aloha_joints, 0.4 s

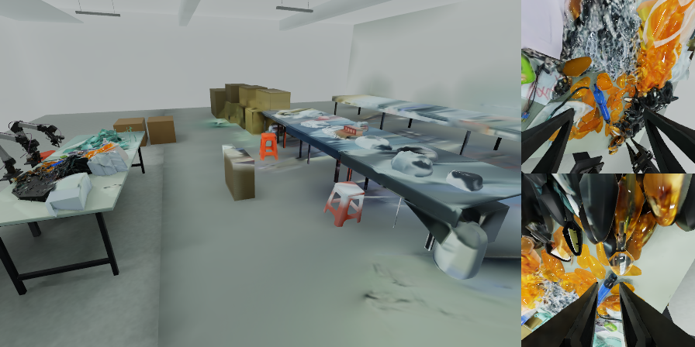R joints -1 72 53 -56 -3 91, 253 -225 135, 27 6 -96, -96 3 -26, 27. L joints -4 72 57 -36 19 -60, 331 150 196, 55 -37 -75, 55 -51 66, 90. Camera 1726 -3287 1052, 27 88 -39, 95 -30 0
[-0.074, 1.265, 0.991, -0.634, 0.338, -1.052, 1.00, -0.023, 1.255, 0.929, -0.978, -0.058, 1.582, 0.30]

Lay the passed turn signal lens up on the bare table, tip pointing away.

[-0.074, 1.265, 0.991, -0.634, 0.338, -1.052, 1.00, -0.019, 1.254, 0.907, -1.002, -0.006, 1.587, 0.30]
